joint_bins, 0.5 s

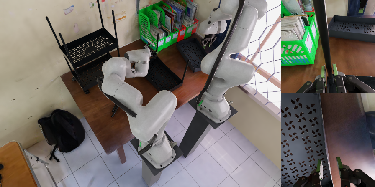R joints -55 43 9 -110 -19 153 -14, 425 -677 94, -1 -5 -100, -28 -96 6, 36. L joints 17 93 -63 -90 -11 173 109, 606 -268 108, 12 -89 -43, -99 -14 1, 19. Camera -285 499 1219, 46 -32 -83, -57 -82 -1

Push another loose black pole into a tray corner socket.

128 128 128 128 128 128 128 106 136 105 137 107 106 132 135 86
